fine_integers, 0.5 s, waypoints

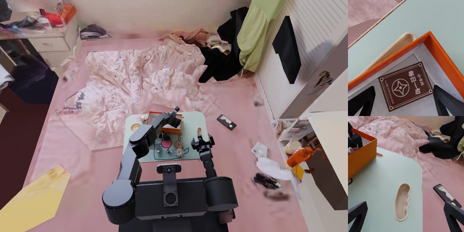R 442 -222 101, 94 1 -34, 12 -95 29, 99. L 623 -62 25, 33 -41 -85, -69 -72 7, 71. Camera -150 -9 1304, 54 -3 -84, -7 -100 -1
44222,-22241,10121,24039,4010,16947,9902,62326,-6242,2505,25925,-10195,6951,7133

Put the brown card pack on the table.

44222,-22241,10121,24039,4011,16947,9902,62196,-6214,2364,25962,-10278,6910,6426
